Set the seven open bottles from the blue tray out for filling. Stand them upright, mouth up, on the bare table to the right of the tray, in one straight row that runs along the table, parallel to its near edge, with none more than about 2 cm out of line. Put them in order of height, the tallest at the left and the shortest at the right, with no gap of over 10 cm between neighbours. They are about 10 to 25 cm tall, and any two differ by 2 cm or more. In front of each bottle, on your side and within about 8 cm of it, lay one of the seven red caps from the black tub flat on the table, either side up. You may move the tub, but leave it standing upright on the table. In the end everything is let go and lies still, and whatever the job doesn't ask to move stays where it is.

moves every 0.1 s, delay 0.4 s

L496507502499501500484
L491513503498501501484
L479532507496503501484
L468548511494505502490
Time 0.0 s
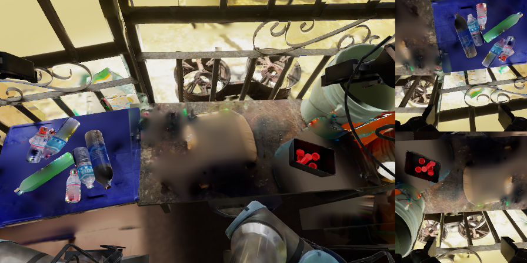C562 R581588329495589545400496496088 L415586323498588547400501494088

L456567515492507502491
L447580518490509503500
L441590520489510503500
L437595521488511502500
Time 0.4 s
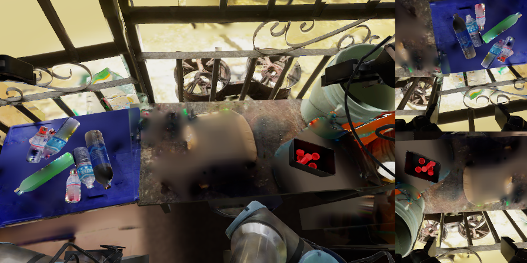C562 R581588329495589545400496496088 L413590324498589546400500496076

L435598521487511502500
L434599521487511502500
L433600520487511502500
L433600520488511501500
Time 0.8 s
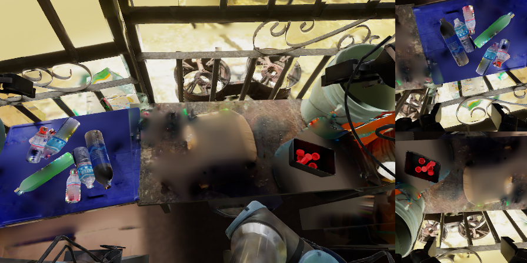C562 R581588329495589545400496496088 L402607329499592539400498502072

L434601520488511501500
L434601521488511501500
L434600522488512501500
L434599522488512501500
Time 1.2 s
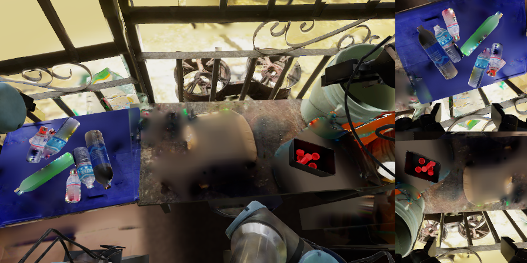C562 R581588329495589545400496496088 L386631335500596529401496512072

L437597521488511500500
L440596519489510500500
L451585516491508500500
L462574513493507500500
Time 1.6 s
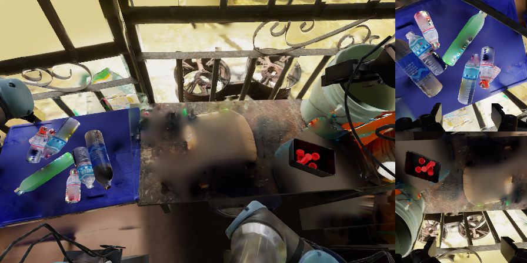C562 R581588329495589545400496496088 L370655340501598518402497521072

L475555509495505500500
L485538505497503500500
L492523503
L495513502
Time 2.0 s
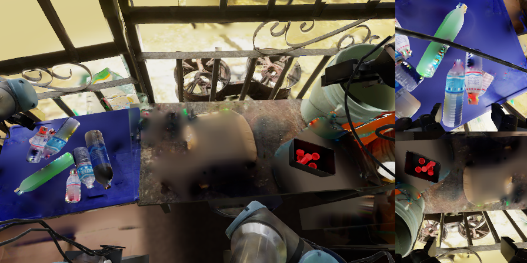C562 R581588329495589545400496496088 L356677345502600509405499530072

L497506501
L498503501
hold
hold
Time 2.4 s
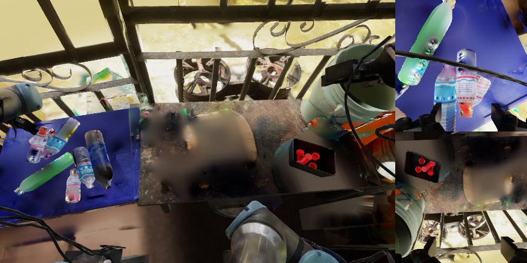C562 R581588329495589545400496496088 L352688347502600506406500533072

hold
hold
L498503501500502496500
L496506501500505492500
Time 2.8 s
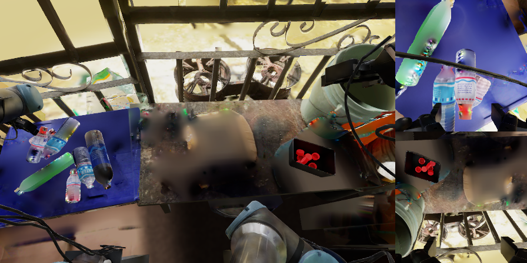C562 R581588329495589545400496496088 L351689347502600506406500533072

L495519501499508486500
L495531502499511482500
L499544502499510484500
L503553502499509486500
L506551502499506491500
L508547501499503494500
L507535501500502497500
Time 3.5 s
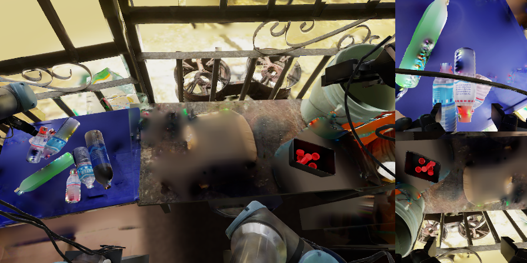C562 R581588329495589545400496496088 L350693348512599504408509539072

L505525501
L504515500
L503509500
L503505500
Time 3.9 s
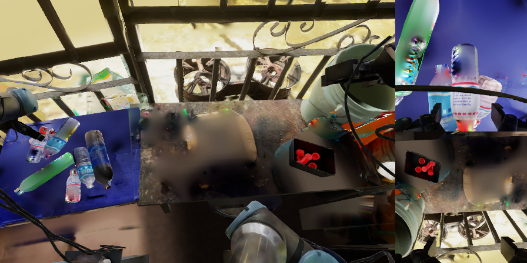C562 R581588329495589545400496496088 L351705348521598502412518544072

L503503500
L503502500
L503501499
L502500499
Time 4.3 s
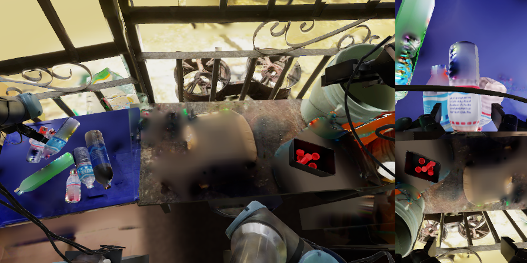C562 R581588329495589545400496496088 L351710348521598503412518544072

hold
hold
hold
hold
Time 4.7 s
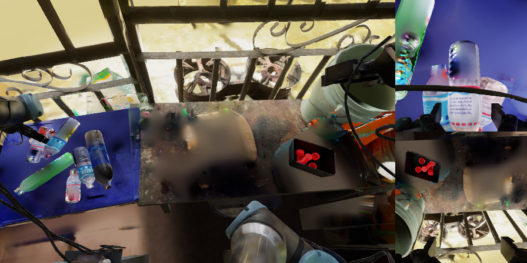C562 R581588329495589545400496496088 L352710348522598503412518544072

L500499500500500500460
L500499501500500500460
L500499501500500500460
hold
L499500501500500500460
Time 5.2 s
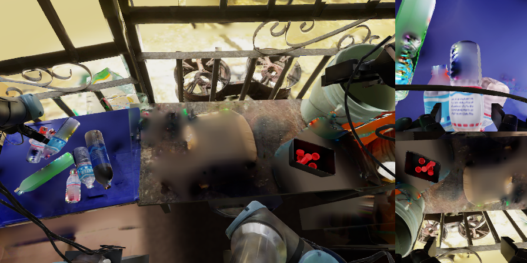C562 R581588329495589545400496496088 L352710348522598502412519544072

L499500501500500500460
L499500501500500500460
L500500500500500500460
L500501499500500500460
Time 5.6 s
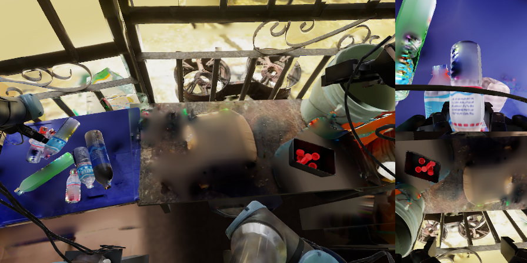C562 R581588329495589545400496496088 L352710348522598502412519544048

hold
hold
R503507501499500500460 L500495499
R507513501498501500460 L500489499
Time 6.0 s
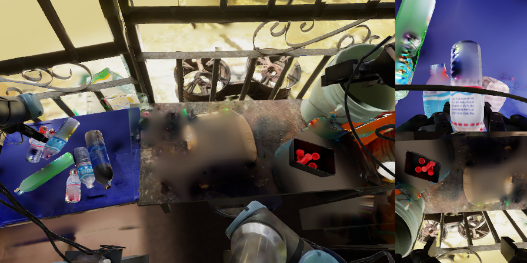C562 R581588329495589545400496496088 L352710349522598502412519544046

R516532504496501500460 L504474500
R524549505493502500490 L507461501501500500490
R534569507491503500466 L524452504503500498490
R541584509488503500482 L540447508505501497490
R545594510487504500500 L563449512509501495490
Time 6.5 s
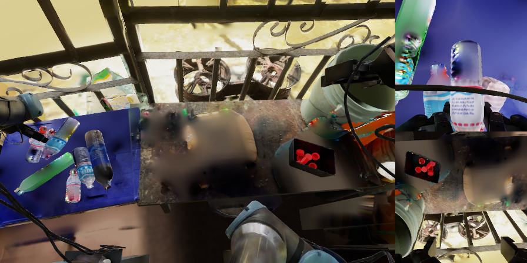C562 R581589329495589545400496496084 L352709348522598502412519544046

R548600510486504500500 L582452515511502493490
R549602510486504499500 L596456518513502492490
R549603510486504499500 L604459519515503491490
R549604509486505499500 L609461520515503491490
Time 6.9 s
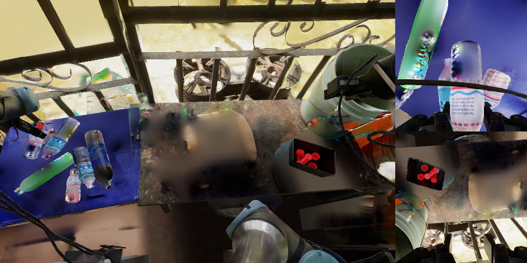C562 R588604330496592539400496498048 L357699349523597504413519545046

R549604509486505499500 L612463520516503491490
R549604509486505499500 L613468521516503491490
R550605509486505499500 L615473521517503491490
R550605509486505499500 L616481522517503491490
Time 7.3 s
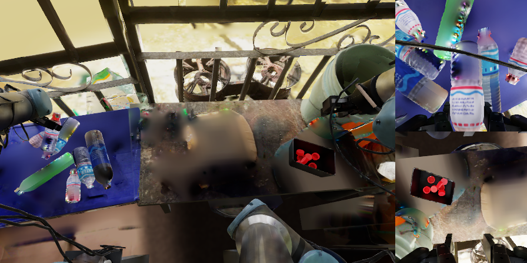C562 R600628333497596528400496502046 L378688353529595514415519548046

R550605509486505499500 L617486523518503491490
R546602508487504499500 L617490524518502491490
R543598508487504499500 L618493524518502491490
R535584507490503499500 L618495524518502491490
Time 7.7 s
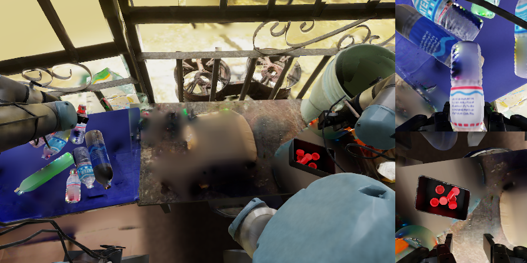C562 R613653335498599517400497506046 L405681358537590525417519553046

R527571505492503499500 L618496524518502491490
R518551503495502499500 L618497524518502492490
R511535502497501499500 L618497524518502492490
R506521501 L619497523518502492490
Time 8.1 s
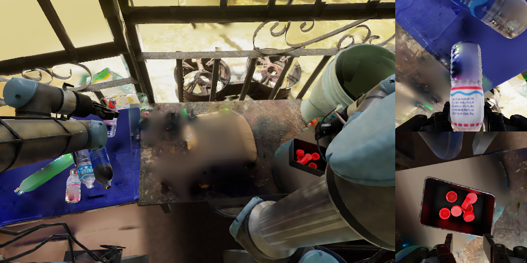C562 R624677337499600505401499510046 L433678363544582537420517557046

R504511501 L619497522518502492490
R502506501 L619498521518501492490
R501503500 L620499519518501493490
R501501500 L620500517517501493490
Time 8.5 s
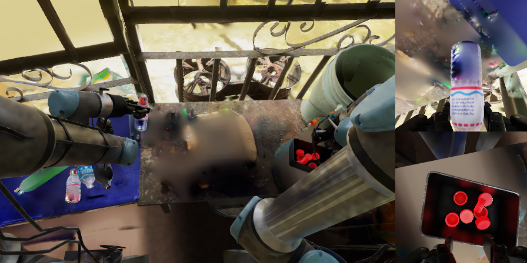C562 R629691338500600500401500512046 L462677369550572548422513561046

L620500516517500493490
L620501515517500493490
L620501515516500494490
L616504517515500494490
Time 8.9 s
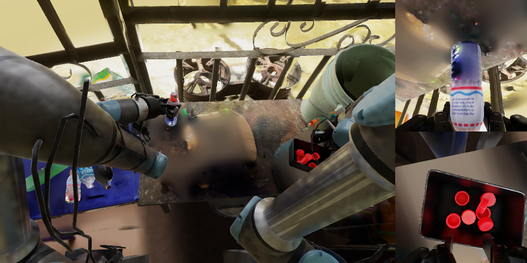C562 R629693338500600500401500512046 L490677374555561557423509563046

L612506519514500495490
L598513524512500496490
L585520528509500496490
L564524528506500497490
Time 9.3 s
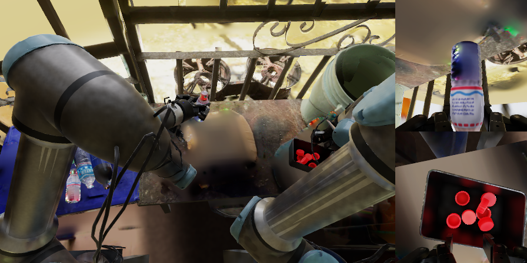C562 R629693338500600500401500512046 L519677378558549565424504565046

L547527527504500498490
L530523521
L519518515
L511512509
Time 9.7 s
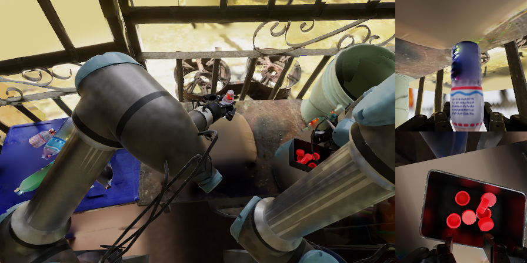C562 R629693338500600500401500512046 L543680383560540570424500565046

L506507505
L503504502
L502502501
hold
